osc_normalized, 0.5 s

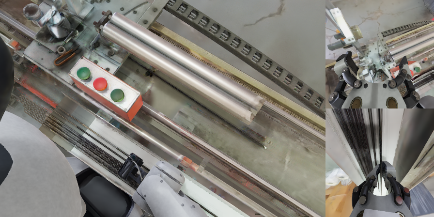R 239 -175 124, 13 2 -99, 98 14 13, 5. L 456 348 408, 77 -23 -59, -26 -97 3, 121. Camera 186 -206 1052, 22 20 -96, 67 -74 0

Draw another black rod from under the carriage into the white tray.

[-0.010, 0.064, -0.045, 0.000, 0.000, 0.000, 1.00, 0.000, 0.000, 0.000, 0.000, 0.000, 0.000, -1.00]
